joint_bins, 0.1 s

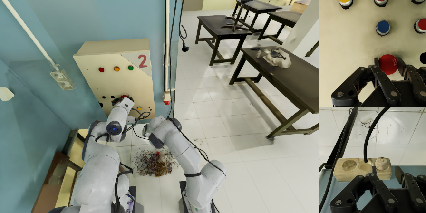R joints 37 65 -11 -97 44 190 -12, 675 -31 694, 51 0 -86, -1 100 -1, 43. L joints 18 -41 -28 -160 1 193 -17, 518 172 1294, 94 3 -34, 0 100 7, 41. Camera -123 -33 1890, 67 -3 -75, -8 -100 -3

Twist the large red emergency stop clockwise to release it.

128 128 128 128 128 128 128 124 136 124 121 128 133 128 133 0
